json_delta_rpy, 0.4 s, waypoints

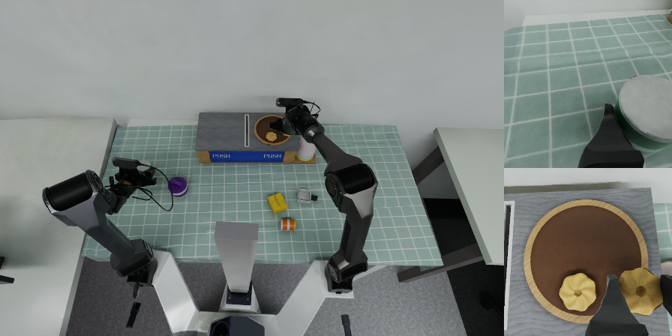R 475 -150 153, 49 0 -87, 0 -100 0, 39. L 338 373 57, 83 -12 -55, -14 -99 1, 50. Camera -162 -24 914, 52 0 -85, 3 -100 2

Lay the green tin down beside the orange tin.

{"right": {"position": {"x": -85.4, "y": -31.8, "z": -12.1}, "rotation": {"roll": 0.6, "pitch": -4.2, "yaw": -10.0}, "grip": 0.00}, "left": {"position": {"x": 22.8, "y": -28.2, "z": 11.9}, "rotation": {"roll": -2.6, "pitch": 9.7, "yaw": 8.9}, "grip": 0.07}}
